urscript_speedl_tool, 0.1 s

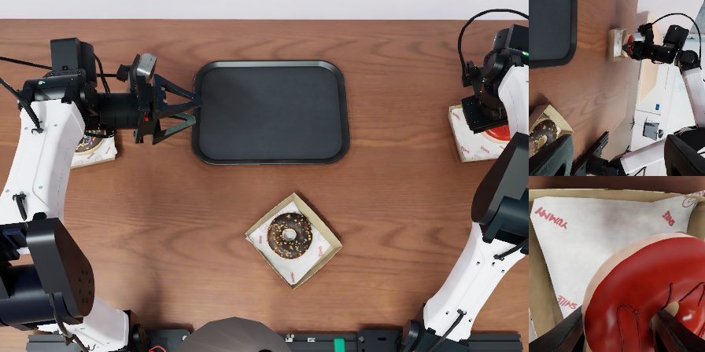R 466 814 437, 34 93 11, 92 -36 14, 40. L -116 641 365, 92 34 21, 33 -94 8, 54. Camera 890, 1 93 36, 100 -1 0

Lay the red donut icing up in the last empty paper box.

speedl(in_tool([0.002, 0.006, 0.015, -0.09, -0.03, 0.15]), a=5) # right
rq_move(159) # right
speedl(in_tool([0.000, 0.000, 0.000, 0.00, 0.00, 0.00]), a=5) # left
rq_move(112) # left
